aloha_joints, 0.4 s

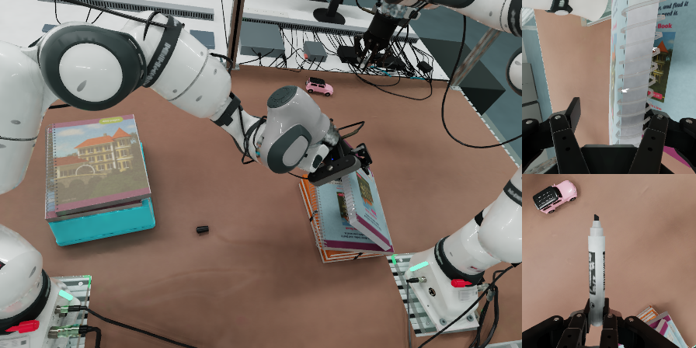R joints 30 16 -21 -93 11 105 47, 607 -378 299, -7 6 -100, -65 -76 0, 16. L joints -32 42 -45 -104 -2 178 130, 220 -257 216, -11 -74 -66, 7 66 -75, 65. Camera -251 201 865, 58 -23 -78, -14 -97 18
[-0.554, 0.734, -0.789, -1.820, -0.027, 3.113, 2.261, 0.73, 0.527, 0.288, -0.368, -1.625, 0.189, 1.830, 0.815, 0.18]

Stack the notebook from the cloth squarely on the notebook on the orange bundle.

[-0.508, 0.860, -0.790, -1.893, 0.045, 3.244, 2.310, 0.73, 0.527, 0.288, -0.368, -1.625, 0.189, 1.830, 0.815, 0.00]
